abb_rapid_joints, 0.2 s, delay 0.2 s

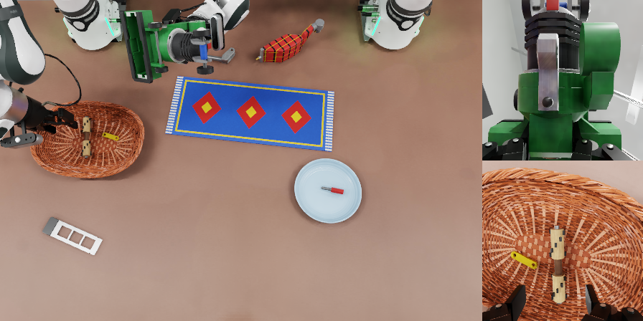R joints -34 1 30 -143 14 134 -21, 422 -512 123, -13 19 -97, 13 -97 -20, 68. L joints -82 45 0 -101 136 75 137, 308 -181 356, 72 -33 61, -66 -7 75, 41. Camera 844 27 1039, -33 -2 -94, -2 100 -2
T_ROB_R: MoveAbsJ [-33.7,1.1,30.2,-143.0,14.3,133.7,-21.2], vmax, fine, tool0;
T_ROB_R: g_MoveTo 68.2;
T_ROB_L: MoveAbsJ [-82.2,44.8,-0.1,-101.2,136.2,75.2,136.9], vmax, fine, tool0;
T_ROB_L: g_MoveTo 40.6;

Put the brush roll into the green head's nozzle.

T_ROB_R: MoveAbsJ [-33.0,5.6,30.7,-146.9,15.3,143.8,-21.7], vmax, fine, tool0;
T_ROB_R: g_MoveTo 34.0;
T_ROB_L: g_MoveTo 0.9;
